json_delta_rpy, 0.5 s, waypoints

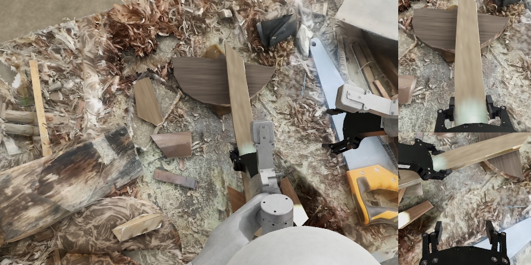R 316 -267 161, 27 55 -79, 90 -44 0, 70. L 340 -97 72, 71 -7 -70, -11 -99 -2, 49. Camera 127 79 1162, 25 -7 -97, -27 -96 0

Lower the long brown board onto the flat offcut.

{"right": {"position": {"x": 0.0, "y": 0.0, "z": -0.1}, "rotation": {"roll": 0.0, "pitch": 0.1, "yaw": -0.1}, "grip": 1.00}, "left": {"position": {"x": 0.1, "y": -0.9, "z": -9.7}, "rotation": {"roll": -0.7, "pitch": 0.6, "yaw": 0.0}, "grip": 0.49}}
